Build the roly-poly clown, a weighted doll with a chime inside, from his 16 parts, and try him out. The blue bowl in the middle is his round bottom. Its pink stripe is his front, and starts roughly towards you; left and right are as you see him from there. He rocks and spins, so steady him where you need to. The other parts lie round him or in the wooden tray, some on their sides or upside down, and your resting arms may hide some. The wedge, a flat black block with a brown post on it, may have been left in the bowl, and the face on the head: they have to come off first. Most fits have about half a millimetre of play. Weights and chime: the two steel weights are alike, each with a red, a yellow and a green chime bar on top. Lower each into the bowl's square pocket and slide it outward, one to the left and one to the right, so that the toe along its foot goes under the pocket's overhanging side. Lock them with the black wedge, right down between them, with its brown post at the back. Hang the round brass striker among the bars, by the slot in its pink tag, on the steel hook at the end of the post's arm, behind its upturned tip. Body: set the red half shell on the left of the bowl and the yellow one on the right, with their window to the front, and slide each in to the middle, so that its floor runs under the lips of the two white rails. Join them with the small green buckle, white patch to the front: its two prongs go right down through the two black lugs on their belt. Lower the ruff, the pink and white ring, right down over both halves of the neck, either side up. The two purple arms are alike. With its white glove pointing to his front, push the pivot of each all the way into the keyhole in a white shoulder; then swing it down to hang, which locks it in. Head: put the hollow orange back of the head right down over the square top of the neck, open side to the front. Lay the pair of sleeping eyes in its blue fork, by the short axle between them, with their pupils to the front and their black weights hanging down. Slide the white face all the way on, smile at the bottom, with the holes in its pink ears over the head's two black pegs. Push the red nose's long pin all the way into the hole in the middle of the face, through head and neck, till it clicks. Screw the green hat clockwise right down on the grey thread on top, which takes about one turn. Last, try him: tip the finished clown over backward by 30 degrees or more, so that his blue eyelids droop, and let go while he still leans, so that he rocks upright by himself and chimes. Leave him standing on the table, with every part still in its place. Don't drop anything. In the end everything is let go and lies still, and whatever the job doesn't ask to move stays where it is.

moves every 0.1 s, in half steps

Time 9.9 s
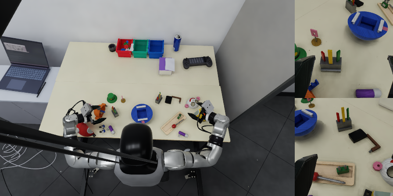C562 R557726352433542561570508571084e567713284 L431728348580541544551493414084e408715284

R500470500 L500470500
R500440500 L500440500
R503418480502502492486 L483418485498494506487
R506414462501502484486 L468414470497488510487
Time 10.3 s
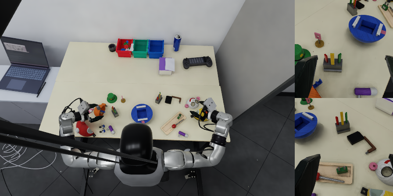C562 R559718350436546561571505570074e568708283 L429719347577545546554494416075e406709284

R507426446501502478493e513442449 L456428456495484516493e484434455
R509434443503502476500e509450447 L453440452499482516500e491444450
R505444448505502480500 L458448458501486516500
R507438452507502478500 L460442458507486518500
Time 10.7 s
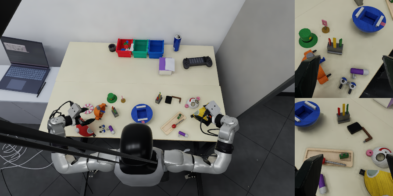C562 R561708340444556561572496569071e570700274 L420710338567555550562496422071e404700275

R513442445505504474500 L455446454505484522500
R517450447502506472500 L455454454503484522500
R521446437504508468500e494470456 L453448446505482526500e507458450
R524442427502508464500e486448435 L448440435506482532500e516434429
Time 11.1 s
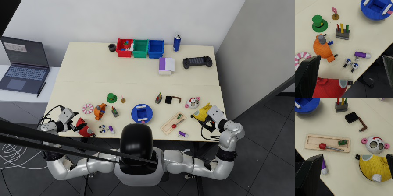C562 R564701329458567561573485567071e569696268 L412704328552566555570504429071e405695269

R517444439504506470500 L463434446510488530500
R502446464511498479500 L482434467517496523500
R501462478511498489500 L489452477515498515500
R505478480506500494500 L489470479507496510500
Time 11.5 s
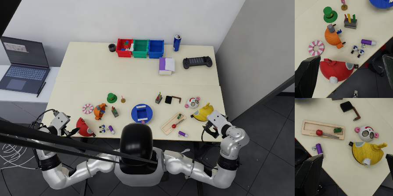C562 R566694322467570563570474566071e567689260 L408696322540569560571518431071e408687261

R505484482504502494500 L491476482504498508500
R505486484 L491480484504496506500
R505490486502502496500 L491482486504496506500
R503492488 L491486488502496504500
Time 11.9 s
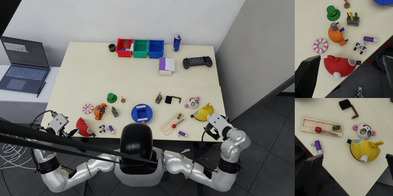C562 R566692319470571564569470565071e566688258 L407693320537570561570522432071e409685258

R504494492e489482483 L500492494505496512500
R504498496e489478483 L504494496507496518500e519482473
R504496498 L506496498505498514500e519478473
R504492500 L504496500502500506500
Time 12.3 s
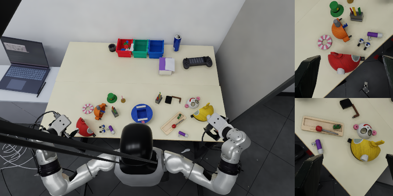C562 R566692319470571563569470566071e565685256 L408692319531572562568529433071e411682255

R506494498 L500492502
R504498498 L496496498
L494498496
L494498496
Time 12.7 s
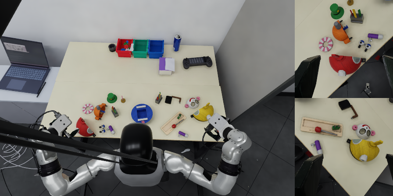C562 R566692319470570564570470565071e565685255 L409692319531572563568530433071e412682255

L494498496
L496498498
hold
hold
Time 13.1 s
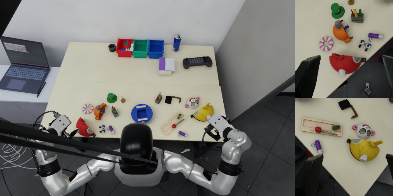C562 R566692319470570564570470565071e564685255 L408692319530571563568530433071e412681255

hold
R479502511498494504482 L521502511500506494481
R459504520496490508482 L539504520497510490481
R449506525495488510491 L547504521497514488490
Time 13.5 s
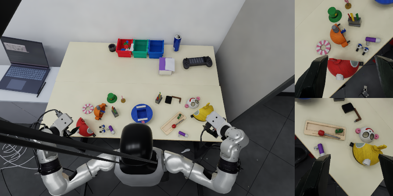C562 R562693321466571562569473568054e565684257 L412692321535571562567527431053e411681256

R463504518496492508500 L535502516498510492500
R471502514498492508500e498484504 L529502512498508494500e502484506
R475500511498492506500e496482500 L527502513498508494500e504482504
R475498511500490506500 L529500512500510494500
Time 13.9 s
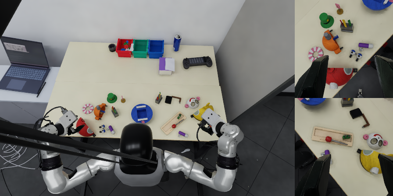C562 R557694323460571559567479571053e565682258 L417693323541571558565522427053e411679258

R479494511502492506500 L525496513504508494500
R482498509500492506500 L521500509502506496500
R484500507500494504500 L519500509500506496500
R486502507500496504500 L519500509498506496500
